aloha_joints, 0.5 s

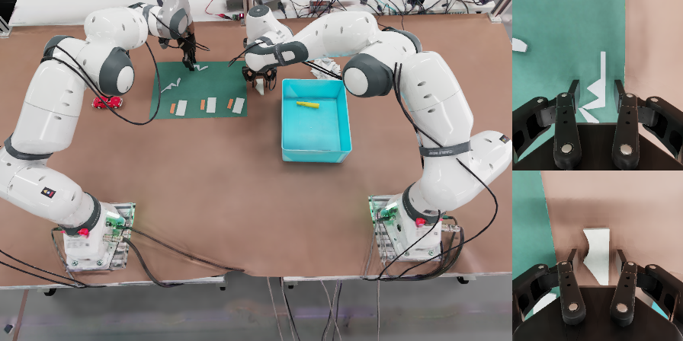R joints 35 58 7 -69 -8 127 45, 584 -46 14, 0 0 -100, -1 -100 0, 51. L joints -25 60 7 -65 -8 125 -101, 710 245 15, 0 0 -100, 99 -11 0, 41. Camera -305 -22 1028, 43 0 -90, -3 -100 -2
[-0.441, 1.049, 0.116, -1.141, -0.131, 2.174, -1.769, 0.47, 0.612, 1.011, 0.116, -1.200, -0.135, 2.210, 0.785, 0.58]

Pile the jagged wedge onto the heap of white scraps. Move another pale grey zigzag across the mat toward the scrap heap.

[-0.443, 1.025, 0.117, -1.151, -0.130, 2.157, -1.769, 0.00, 0.610, 0.988, 0.117, -1.214, -0.134, 2.202, 0.785, 0.00]
